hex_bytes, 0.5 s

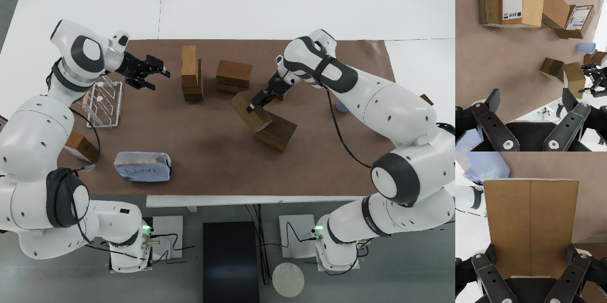R 83 923 533, -63 70 -34, 49 70 53, 79. L -241 848 604, 68 74 2, 73 -67 11, 88. Camera 1135, -1 93 37, 100 1 0

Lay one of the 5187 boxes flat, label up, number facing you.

95F737876AFE89891290D6B9982A255048887DB00F
